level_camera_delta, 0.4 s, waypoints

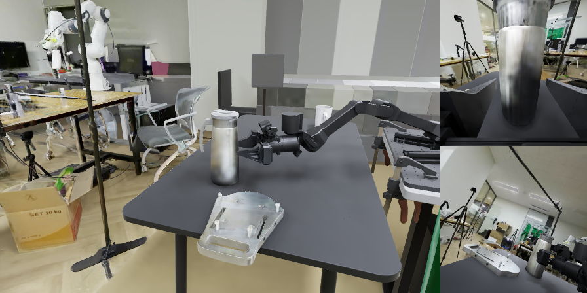R 58 311 869, -99 5 -10, -10 0 100, 86. Camera 426, 0 33 94, 100 1 0

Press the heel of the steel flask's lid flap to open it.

R485501499500500500501
